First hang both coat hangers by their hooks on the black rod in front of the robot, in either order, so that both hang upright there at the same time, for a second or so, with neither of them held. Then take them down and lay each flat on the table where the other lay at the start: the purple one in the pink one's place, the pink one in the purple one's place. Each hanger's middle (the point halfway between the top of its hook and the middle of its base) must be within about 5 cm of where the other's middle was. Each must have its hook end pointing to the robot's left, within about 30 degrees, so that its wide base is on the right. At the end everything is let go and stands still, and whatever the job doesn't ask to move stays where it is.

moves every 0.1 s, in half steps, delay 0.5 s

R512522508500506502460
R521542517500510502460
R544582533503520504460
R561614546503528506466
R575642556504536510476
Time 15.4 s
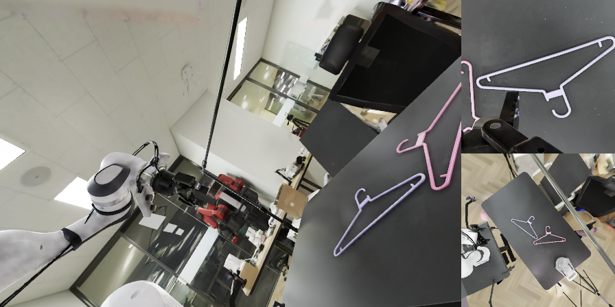C489 R508480394519598500464507593084e393427333

R583656559504540511486
R588664562504544513500
R591664565504544513500
R591664567504544513500
R592664571505544515500
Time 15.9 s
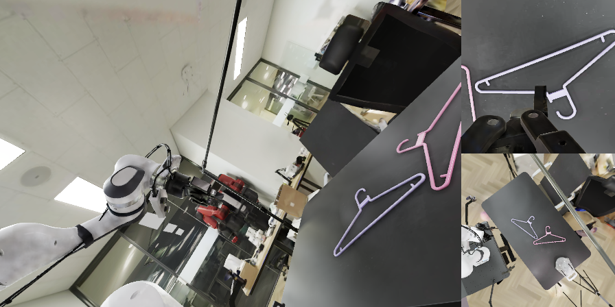C489 R513490398518598500471505596047e398422337

R596662575505542515500
R601662576504542513500
R603666577504542513500
R603668579506542513500
R601666578506542513500
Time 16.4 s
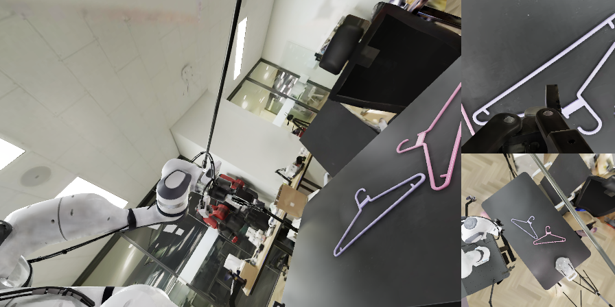C489 R527520407513599498496503600037e423409354

R598660574506540511500
R588636562506534509500
R574612552503528508500
R553568535503518504500
R537534524500512500500
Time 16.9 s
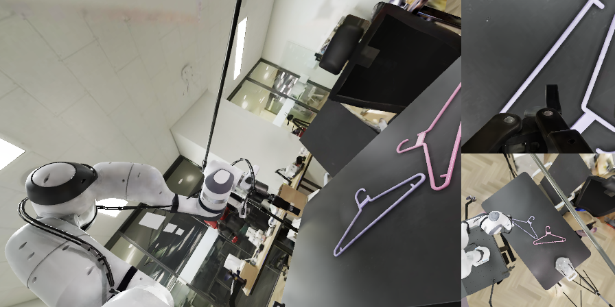C489 R541549419506600498521501598037e463409367

R525508514499506496500
R517496507
R513492504
R510494500
R508494499
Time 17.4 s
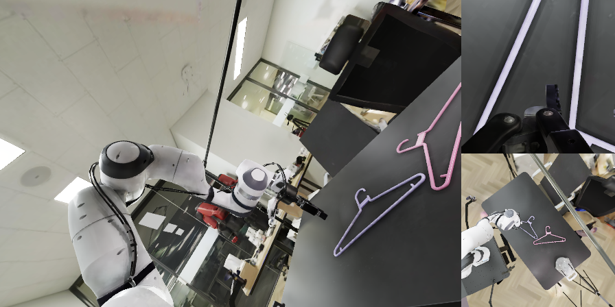C489 R553572428498600501539500592037e490423374

R506496497
R502498498
hold
hold
hold
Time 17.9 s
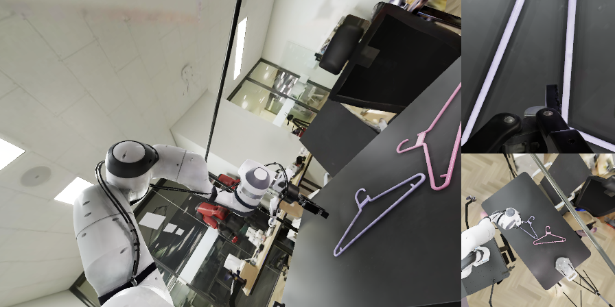C489 R555572429500600500540500592037e492424375

R500522498
R500548498
R498586498
R496620501
R496620503
R501606506
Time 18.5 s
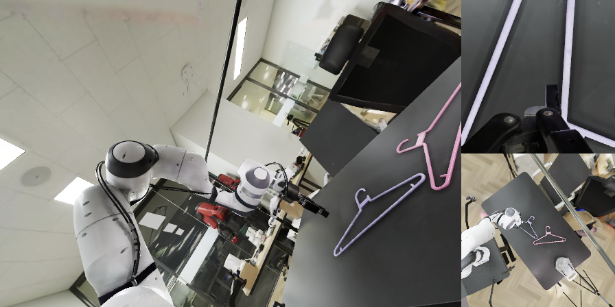C489 R555572429501600500540500592037e492425375

R508578509
R512556508
R512534508
R509522507
R505514505
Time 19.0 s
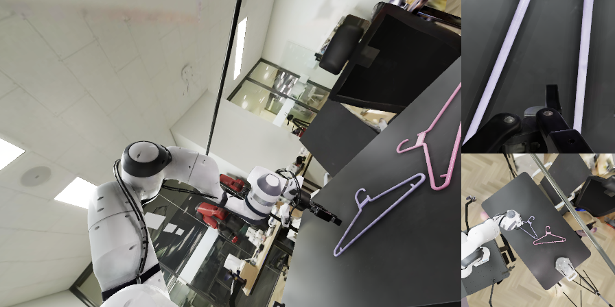C489 R554587427501600500540500592037e498431379

R503510506
R503510504
R503510504
R502510502500500502462
R502510502500500502462
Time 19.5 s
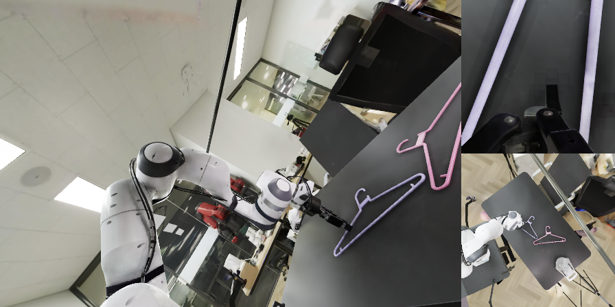C489 R555593428501600500540500592037e502437382

R500506500500500502465
R500504500500500502475
R500500500500500500485
R500498498500500500493
R500498498500500500494
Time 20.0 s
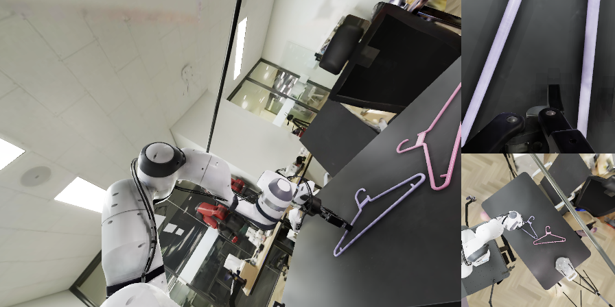C489 R555593428501600500540500592030e502437382

R500498498500500500494
R500472498
R500446498
R498394500502498500494
R494348501
R491310508508494501494
R484290513512490498494
R481286520520484497494
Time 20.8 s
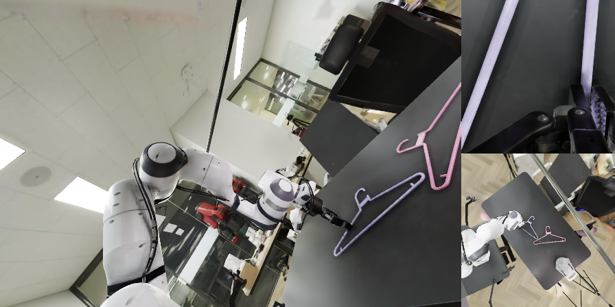C489 R556594429501600500540499592006e501436381

R478292524525480494494
R477300528530478489494
R479306530534478486494
R479310532537478481494
R482312534539480479494
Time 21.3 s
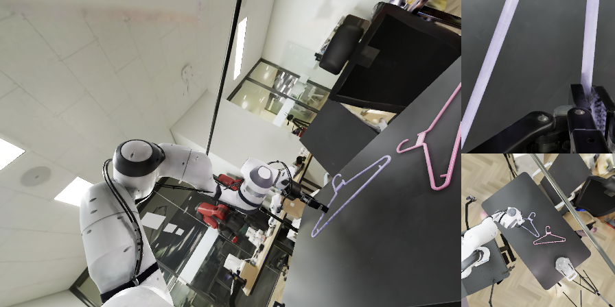C489 R560565435504600508538491592006e491424374

R484312535542480474494
R484312537544482472494
R487312539549482467494
R487312543553484464494
R490314544555484464494
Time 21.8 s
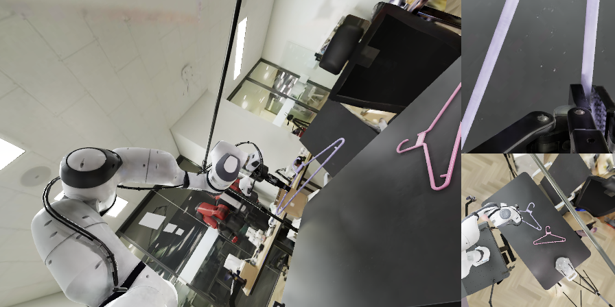C489 R562532445510594532527467590006e472412367

R490316546556484462494
R494320550560486461494
R496324549562488459494
R498330549562490459494
R500334547562490459494
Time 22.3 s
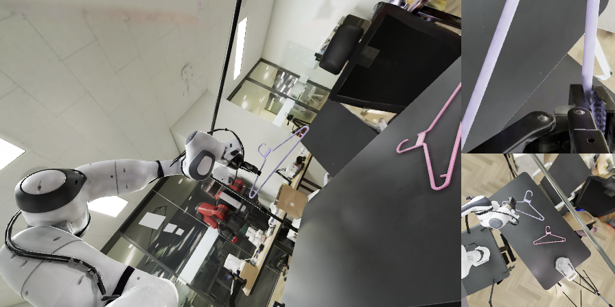C489 R564497454522576561510436576006e452407366

R502342544560492459494
R503350540560494459494
R504374532551496465494
R502398524542498470494
R501432516525498479494
